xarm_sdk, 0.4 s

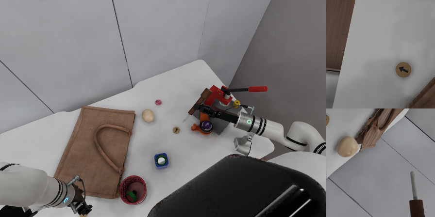R 346 -198 218, 76 65 -2, -44 52 73, 17. L 260 267 126, -1 0 -100, 97 24 -1, 51. Camera 103 65 776, 45 -23 -86, -46 -89 0
right.set_servo_cartesian([345.8, -197.5, 217.8, 91.3, 43.1, 131.7])
right.set_gripper_position(240)
left.set_servo_cartesian([260.3, 266.7, 125.6, -179.6, -0.1, 103.9])
left.set_gripper_position(729)

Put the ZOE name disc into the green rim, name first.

right.set_servo_cartesian([345.7, -197.4, 217.7, 91.3, 43.1, 131.7])
right.set_gripper_position(3)
left.set_servo_cartesian([258.9, 275.7, 89.8, -179.7, -0.1, 103.8])
left.set_gripper_position(747)
